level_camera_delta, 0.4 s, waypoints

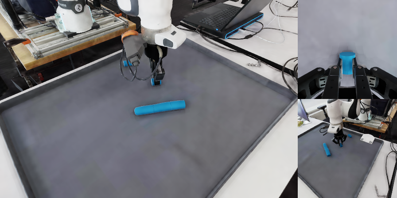R 30 458 546, 4 100 1, 20 0 -98, 19. Camera 478, 1 71 70, 100 -1 0

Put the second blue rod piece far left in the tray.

R500496499500500500540
